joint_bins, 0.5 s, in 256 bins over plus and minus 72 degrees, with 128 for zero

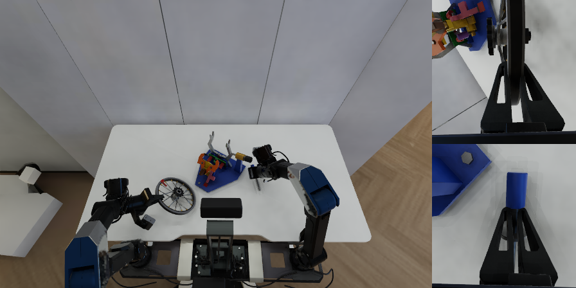R joints 26 111 -59 11 3 13, 343 -156 28, 40 22 -89, 26 -96 -12, 8. L joints 9 70 -29 24 -46 146, 183 238 104, 43 -66 -62, -32 53 -79, 12. Camera -139 4 951, 57 2 -82, 2 -100 -1

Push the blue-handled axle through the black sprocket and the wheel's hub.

128 126 123 134 128 128 0 128 128 128 128 128 128 0
